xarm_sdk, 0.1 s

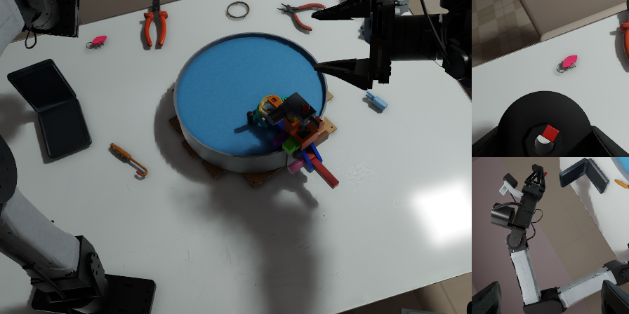R 333 -35 290, 7 98 -19, -48 -13 -87, 70. L 436 436 207, 60 31 -74, 16 -95 -27, 57. Camera -88 -1 737, 46 12 -88, 13 -99 -7
right.set_servo_cartesian([332.9, -34.6, 289.8, -102.5, 27.3, -10.1])
right.set_gripper_position(605)
left.set_servo_cartesian([436.4, 435.6, 207.2, -159.6, -38.4, -3.7])
left.set_gripper_position(493)

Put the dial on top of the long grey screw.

right.set_servo_cartesian([332.8, -34.8, 290.1, -102.6, 27.3, -10.1])
right.set_gripper_position(611)
left.set_servo_cartesian([440.8, 404.0, 228.7, -161.7, -46.2, -2.1])
left.set_gripper_position(393)
